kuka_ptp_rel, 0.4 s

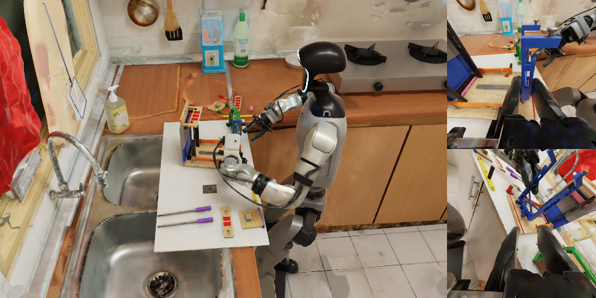R joints 20 -66 10 -31 7 -13 20, 227 -91 54, 58 77 -28, 73 -33 60, 28. L joints -24 35 -13 -3 -27 20 -71, 273 29 83, 5 -96 -26, -100 -5 0, 15. Camera 143 1033 919, 12 -76 -64, -99 -16 0

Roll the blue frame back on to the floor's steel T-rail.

R: PTP_REL {A1 0.00, A2 0.05, A3 0.01, A4 0.00, A5 0.00, A6 0.10, A7 0.00}
R: GRIP(28.4)
L: PTP_REL {A1 -0.58, A2 -0.46, A3 -1.10, A4 3.44, A5 1.05, A6 -3.26, A7 -1.76}
L: GRIP(0.0)
